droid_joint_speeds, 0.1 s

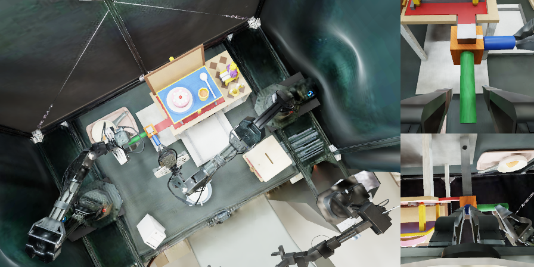R joints 13 46 -39 -67 96 105, 69 89 199, 93 6 -38, -4 100 6, 5. L joints 43 -25 44 -41 43 65, 149 170 200, 1 -70 -71, -100 -1 -1, 35. Camera -109 9 1459, 12 -7 -99, -48 -88 0

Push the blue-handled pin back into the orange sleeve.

[-0.04, 0.01, -0.01, -0.02, -0.03, -0.01, 0.93, 0.00, 0.00, 0.00, 0.00, 0.00, 0.00, 0.42]
